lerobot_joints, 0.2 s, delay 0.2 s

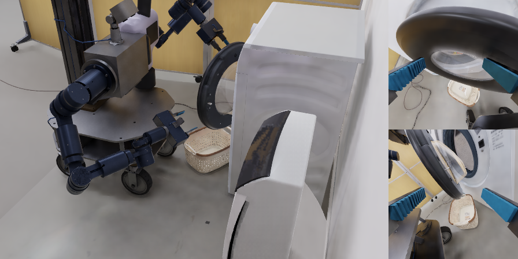R joints 132 -53 21 102 -69 12 -28, 382 -76 452, 34 93 -15, 76 -37 -53, 92. L joints -51 53 8 -122 -91 81 -81, 444 301 664, 72 -5 -69, -8 -100 -1, 92. Camera 917 -1474 1426, -28 78 -56, 94 34 0
{"right_j1.pos": 132.5, "right_j2.pos": -53.4, "right_j3.pos": 21.0, "right_j4.pos": 102.2, "right_j5.pos": -68.9, "right_j6.pos": 12.2, "right_j7.pos": -27.8, "right_grip.pos": 100, "left_j1.pos": -50.9, "left_j2.pos": 52.8, "left_j3.pos": 7.9, "left_j4.pos": -122.5, "left_j5.pos": -90.6, "left_j6.pos": 80.7, "left_j7.pos": -81.4, "left_grip.pos": 100}

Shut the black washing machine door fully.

{"right_j1.pos": 132.5, "right_j2.pos": -53.4, "right_j3.pos": 21.0, "right_j4.pos": 102.2, "right_j5.pos": -68.9, "right_j6.pos": 12.2, "right_j7.pos": -27.8, "right_grip.pos": 99, "left_j1.pos": -49.7, "left_j2.pos": 56.3, "left_j3.pos": 9.6, "left_j4.pos": -119.6, "left_j5.pos": -87.9, "left_j6.pos": 79.4, "left_j7.pos": -83.0, "left_grip.pos": 100}
